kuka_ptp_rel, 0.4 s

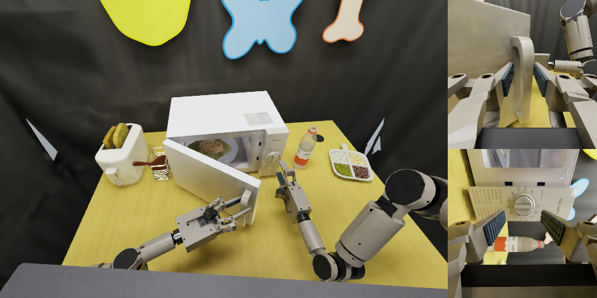R joints -34 94 109 78 -18 -106 -115, 519 -163 134, 98 18 -2, 2 1 100, 55. L joints -85 -81 165 -103 77 16 -75, 349 -24 175, 51 -86 -2, -86 -51 0, 31. Base. Head 3 45. Camera 75 7 673, 70 5 -71, 6 -100 -2

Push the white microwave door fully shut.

R: PTP_REL {A1 -0.92, A2 -0.14, A3 -0.08, A4 -1.08, A5 -0.01, A6 -1.07, A7 0.57}
R: GRIP(55.9)
L: PTP_REL {A1 2.24, A2 -6.53, A3 -1.94, A4 3.15, A5 -1.93, A6 2.02, A7 6.36}
L: GRIP(32.1)
SET_base({forward 0.0, left 0.1, turn_left -0.04})
